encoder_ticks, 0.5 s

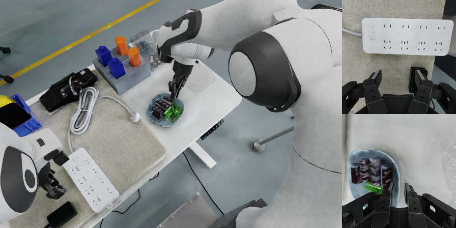R joints -14 30 -1 -109 24 121 -96, 557 -333 36, -16 39 -91, 30 -85 -42, 19. L joints -7 -7 -3 -143 -1 136 29, 449 170 154, -1 -1 -100, -99 -12 1, 59. Camera 143 0 781, 40 -30 -86, -59 -80 1
1888,2395,2034,808,2320,3427,957,19,1972,1969,2014,419,2038,3597,2373,59

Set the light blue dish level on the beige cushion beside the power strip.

1886,2394,2037,800,2327,3439,946,19,1972,1969,2014,419,2038,3597,2373,59
